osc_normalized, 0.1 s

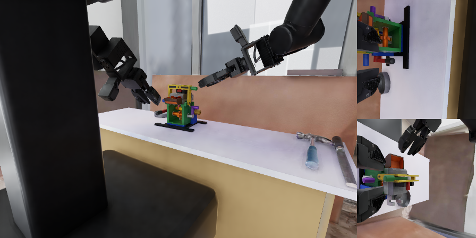R 297 -120 185, -6 90 -43, 100 6 -1, 32. L 180 51 114, 70 3 -71, -6 100 -1, 31. Camera -368 -459 231, 80 55 -25, 57 -82 0

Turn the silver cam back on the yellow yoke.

[0.000, -0.002, -0.001, 0.000, 0.000, 0.000, 0.24, -0.001, 0.002, -0.001, 0.000, 0.000, 0.000, 0.23]
